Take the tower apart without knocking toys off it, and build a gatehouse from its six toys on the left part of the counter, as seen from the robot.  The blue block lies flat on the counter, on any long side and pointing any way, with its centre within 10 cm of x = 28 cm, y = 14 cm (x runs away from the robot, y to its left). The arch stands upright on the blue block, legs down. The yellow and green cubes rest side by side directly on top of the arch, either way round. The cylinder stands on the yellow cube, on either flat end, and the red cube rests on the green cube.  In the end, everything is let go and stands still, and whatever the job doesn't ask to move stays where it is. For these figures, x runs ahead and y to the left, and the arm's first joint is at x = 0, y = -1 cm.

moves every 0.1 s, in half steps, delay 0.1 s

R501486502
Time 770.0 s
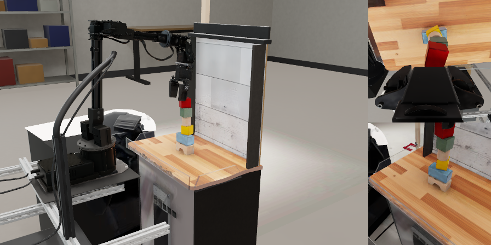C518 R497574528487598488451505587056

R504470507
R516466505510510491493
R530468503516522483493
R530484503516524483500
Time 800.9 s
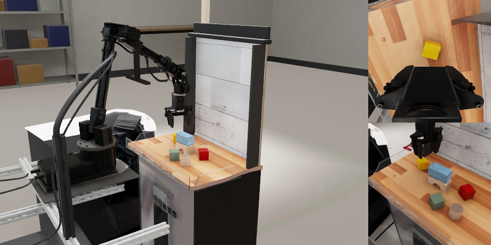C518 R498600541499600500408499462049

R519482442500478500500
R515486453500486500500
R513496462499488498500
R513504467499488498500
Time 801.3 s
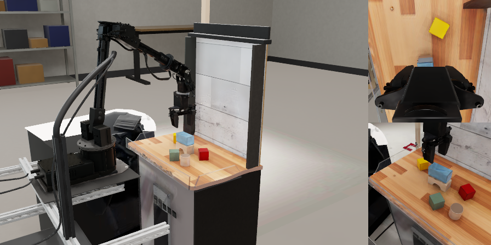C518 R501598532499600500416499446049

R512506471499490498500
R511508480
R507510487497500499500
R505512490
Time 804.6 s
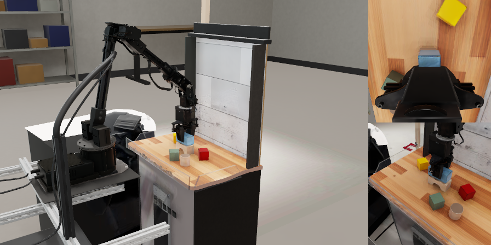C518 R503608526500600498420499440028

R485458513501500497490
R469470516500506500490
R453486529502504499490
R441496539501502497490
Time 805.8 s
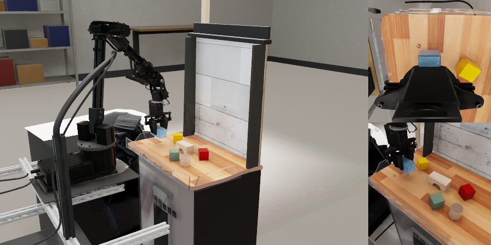C518 R480608540502600498418500443028

R478520511
R482516510
R487514506
R492514502501504502490
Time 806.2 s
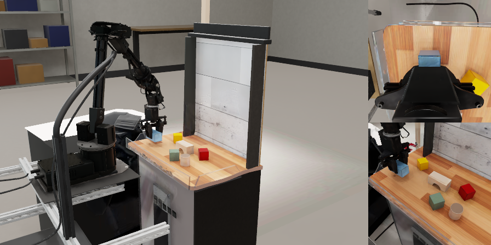C518 R476611542502600498418500442028

R494516502501506502490
R496516501501506502490
R494514502501506504490
R495510504501506504490
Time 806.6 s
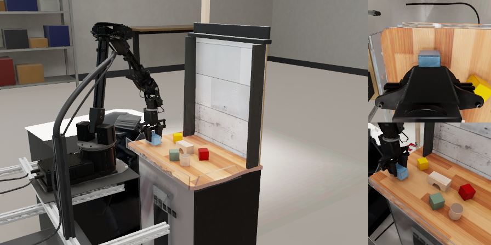C518 R476614542502600498418500443028

R496504501
hold
hold
hold
R500502500500502500514
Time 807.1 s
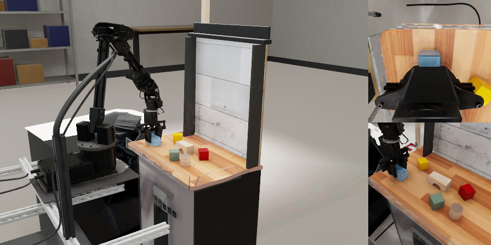C518 R475615543501600498418500443028

R504502499499498498513
R504480505501498497519
R505456509503500497510
R513434502503504497505
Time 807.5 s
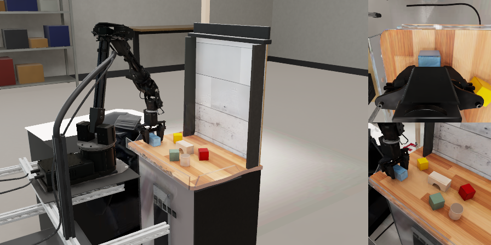C518 R475615542500600497417499444046

R521420493503508497500
R543424484503500497500
R558438471503494497500
R569470460501496497500
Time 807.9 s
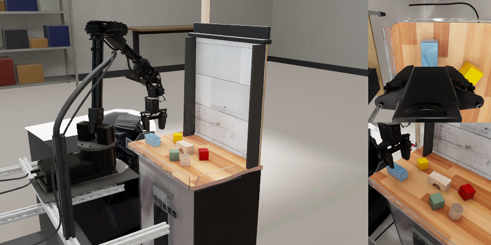C518 R479602539500600497418498442048

R570494455498500501500
R563504455
R565508459
R566510463
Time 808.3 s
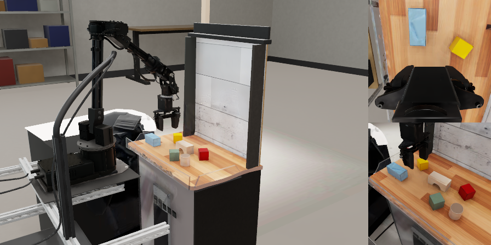C518 R489601533500600498419499441048

R561510468501502497500
R543506478
R534508481
R531510484
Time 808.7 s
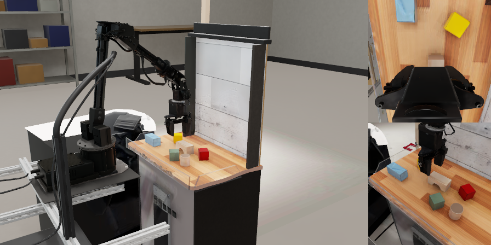C518 R498604527499600498419498442048

R531512484
R525508486
R515508489
R508510493
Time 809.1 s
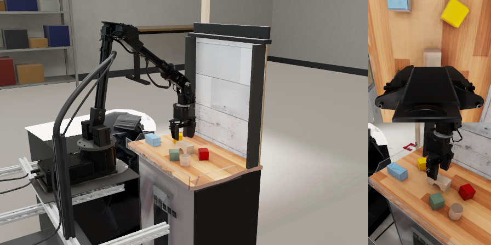C518 R501606525499600498418498442048

R505512494498500501500
R505510494
R502512493
R503508495
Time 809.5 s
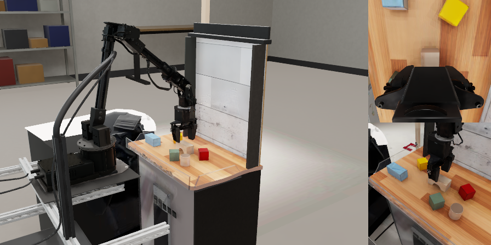C518 R502608526500600499418499442048

R502504493
R505500494
R505500496
R505500494
R505500494
R503500497
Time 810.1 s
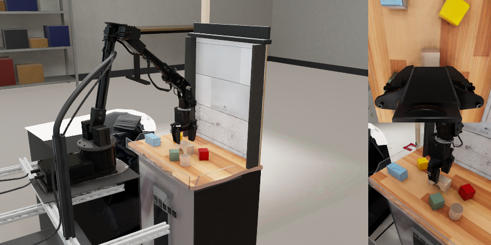C518 R502609525500600499418499442048

hold
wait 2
R503506501
R505512503
R502522499
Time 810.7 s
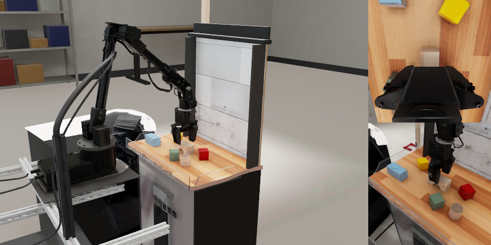C518 R503610525500600499418499442048

R497528497498500501500
R495526497499502503500
R494524502501502504500
R497512503501502502460
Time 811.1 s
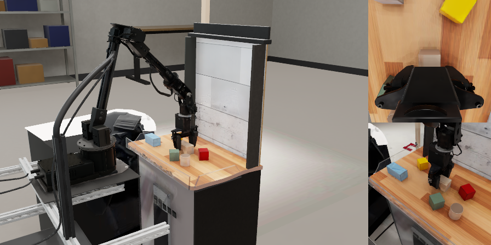C518 R503615525500600498419499442048

R496504501501502502460
R496500501501502502466
R498500501501502502472
R498500501501502502472
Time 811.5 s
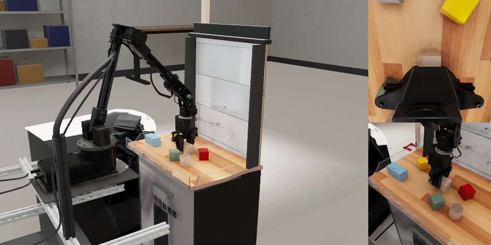C518 R503615525500600498419499442029

R497500503501502502472
R502478506502502499490
R505454509505500496490
R485440526
R461434542
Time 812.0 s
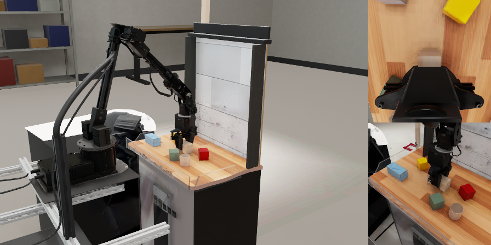C518 R502613524499600497418497442029

R443452545
R434472544502498499490
R428482537499498503490
R425486536
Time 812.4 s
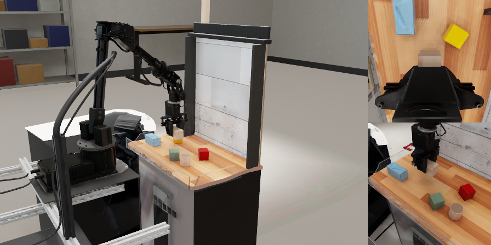C518 R493605532500600499417500444029

R432486538
R444488534
R460492525498498501490
R466500519
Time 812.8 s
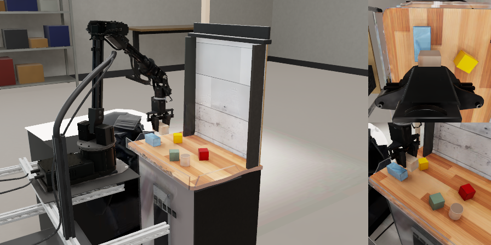C518 R481603539500600498418499443029

R472506517
R476508516
R479506515
R485504513500502500490
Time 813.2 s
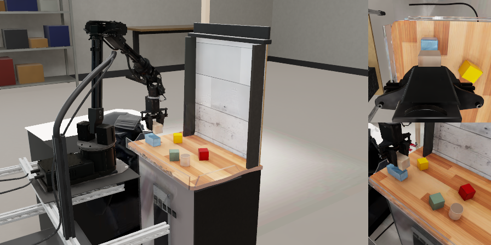C518 R477603541500600497418499443029

R490508509
R496512508
R498514507
R497514503
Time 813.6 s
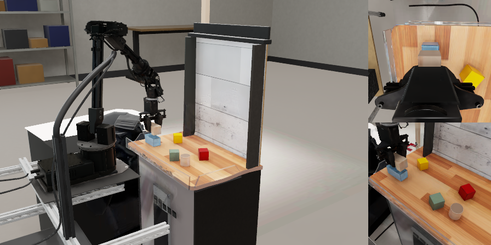C518 R476606542500600497418499443029

R495508504
R495504504
R497502503
R497500503
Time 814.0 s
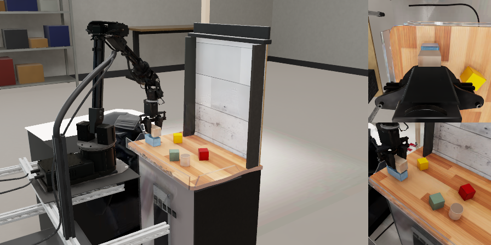C518 R476607542500600497418499443029

R497500503
R497500503
R497500503
hold
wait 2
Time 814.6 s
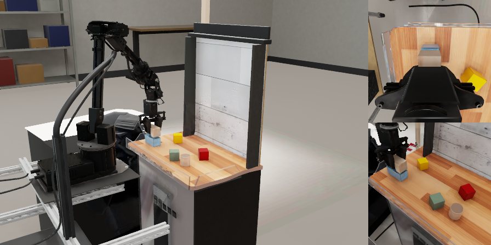C518 R475607542500600497418499443029

R499506503
R499512504
R499510503500502500514
R499504498500502500512
R499500498500500500510
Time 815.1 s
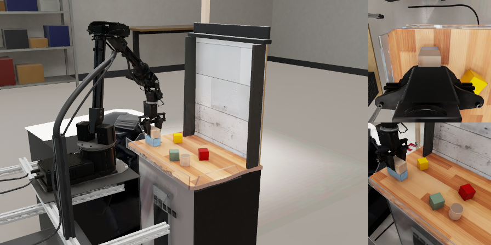C518 R475608543500600498417499444035

hold
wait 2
R501480504502500499509
R502458508504500499509
R508442506504506499505
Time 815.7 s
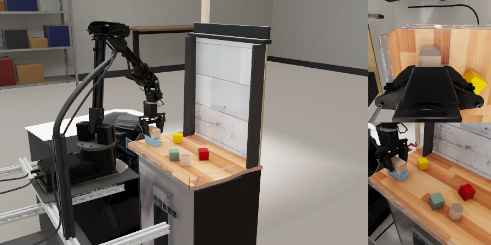C518 R475608542500600497417498444046

R514434504504514499500
R531454505502524499500
R544480507498532501500
R556502505496534501500
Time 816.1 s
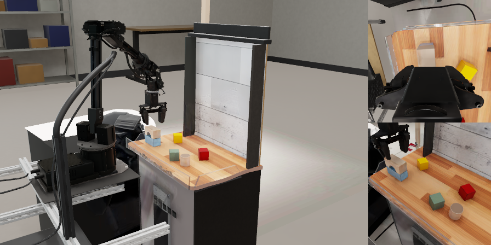C518 R478597544500600499410500457049

R563514508496534501500
R563524506495534504500
R560524504497532503500
R540516500496522501500
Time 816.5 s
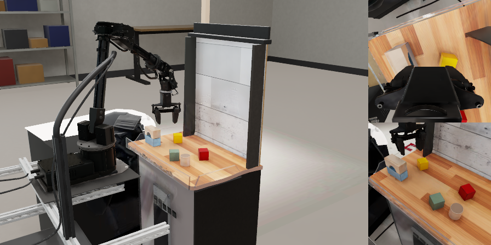C518 R488600547499600499403499475049

R532516501498514501500
R529518506501512497500
R529520506501514497500
R527516506501510497500
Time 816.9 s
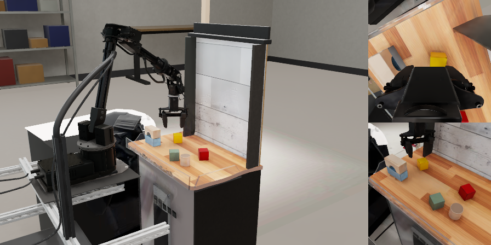C518 R493604547498600498401498486049

R520508504501506497500
R510508499
R508508498
R505512494498502501500
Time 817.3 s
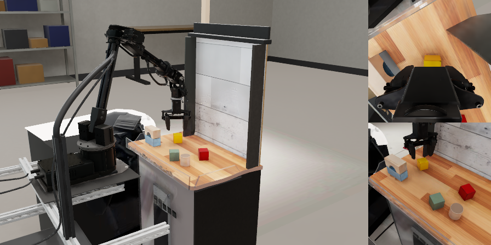C518 R495606548499600499401499489049

R505514494
R505516494
R505512494
R504506492
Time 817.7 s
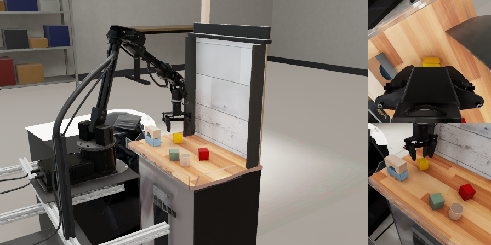C518 R495608548500600499401500489049

R505504494
R505502496
R505500496
R505500496
R503500497
hold
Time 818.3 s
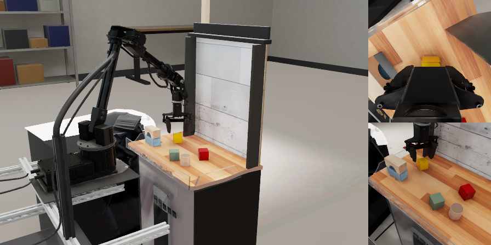C518 R496609548500600499401499490049

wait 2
R500510500
R501518497500502500500
R499526496
R501528497
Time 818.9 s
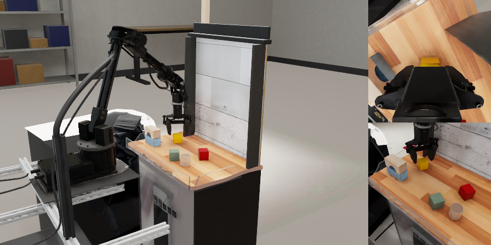C518 R496611548500600499400500490049

R496526501498500501496
R490522503498498501500
R490512503499498503460
R495506504499498503460
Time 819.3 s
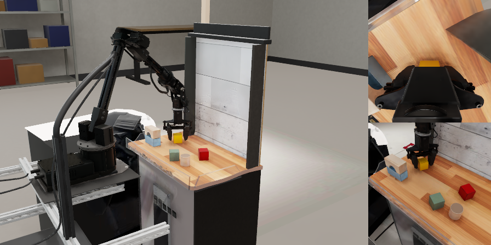C518 R496615547500600498400500491038

R497502503500498500469
R497500503500500500472
R497500503500500500472
R497502503500498500472
R500478506502498499490
R504456511504498499490
R494440508504490499490
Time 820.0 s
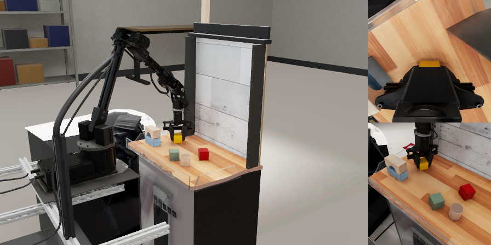C518 R496615546498600496400498491029

R487430506503482497490
R467432502504472499490
R453442496502466499490
R442450497502464499490
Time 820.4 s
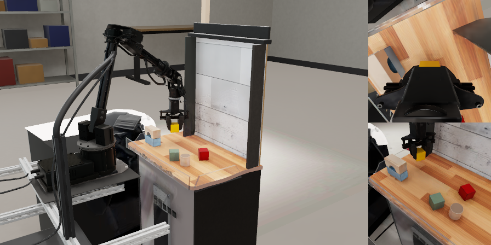C518 R492604547499600498402499479029

R436462495500464500490
R436468497500466500490
R442474497499470498490
R453480496499476498490
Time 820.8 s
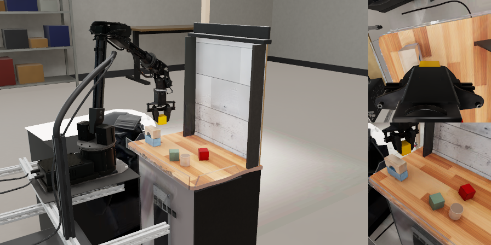C518 R480598547499600498410498457029

R461490497502476499490
R468498497502478499490
R477500499501484497490
R485504500501490497490
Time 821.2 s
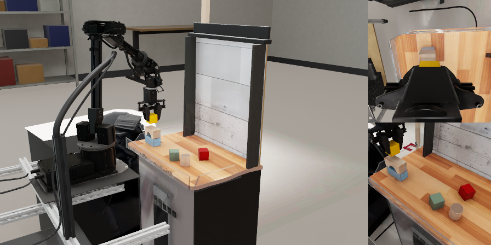C518 R474597546499600497415498447029

R496508499
R497510499500496500490
R499512498
R499514498498496501490
